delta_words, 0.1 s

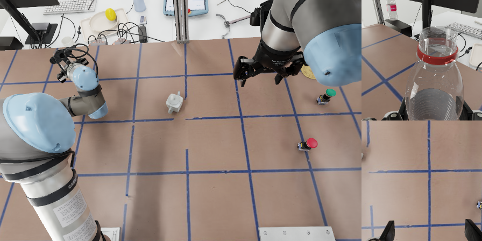R 188 454 312, 4 100 7, 100 -5 1, 88. L -543 680 585, -64 48 60, 68 0 73, 61. Camera 810, -5 91 41, 100 5 0

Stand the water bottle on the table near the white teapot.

L up 17 tipaway 0 close 2
